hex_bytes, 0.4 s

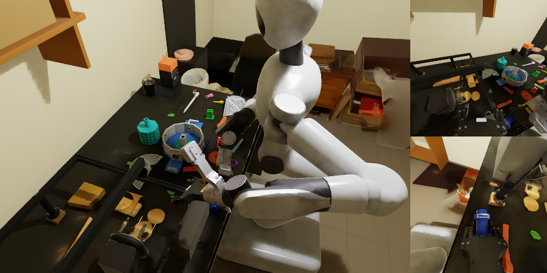R 40 949 616, -21 68 -70, -98 -16 14, 47. L -72 697 483, -63 60 49, 62 0 78, 69. Camera 976, 0 69 72, 100 0 0

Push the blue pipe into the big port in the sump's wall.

8098037FC7FC8077FEFFF800800800800800800000
